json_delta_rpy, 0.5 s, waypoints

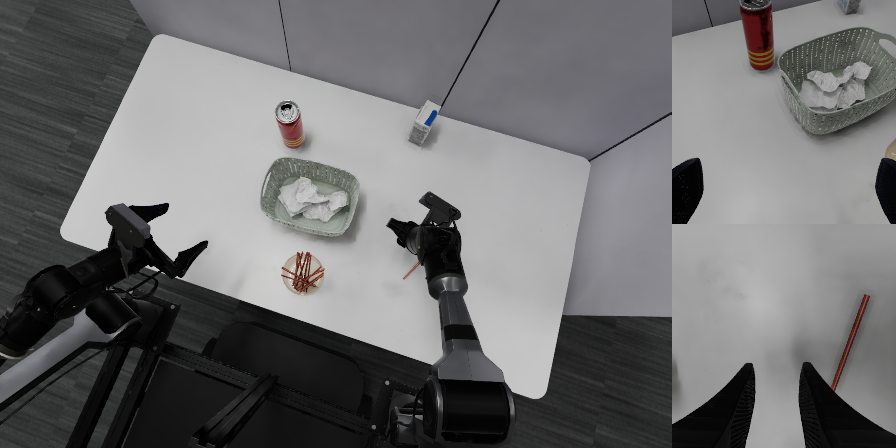R 348 -207 88, 21 7 -98, -20 -97 -11, 24. L 198 222 227, 72 -31 -62, -39 -92 1, 99. Camera 147 -100 945, 20 7 -98, 32 -95 0

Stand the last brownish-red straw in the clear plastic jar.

{"right": {"position": {"x": 14.5, "y": -63.7, "z": -22.7}, "rotation": {"roll": -4.3, "pitch": 13.3, "yaw": -13.8}}, "left": {"position": {"x": 0.1, "y": 0.1, "z": -0.2}, "grip": 1.00}}
